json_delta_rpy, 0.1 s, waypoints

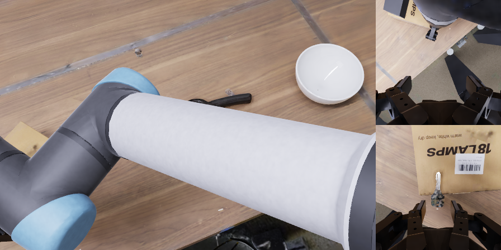R 413 166 116, 0 -1 -100, 48 -88 0, 41. L 323 251 305, -4 0 -100, -66 -75 2, 85. Camera 149 15 802, 41 -18 -89, -40 -92 0

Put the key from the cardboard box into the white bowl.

{"right": {"position": {"x": -1.0, "y": 0.0, "z": -5.5}, "rotation": {"roll": -0.1, "pitch": 0.2, "yaw": 0.1}}, "left": {"position": {"x": -0.1, "y": 0.0, "z": -0.1}}}
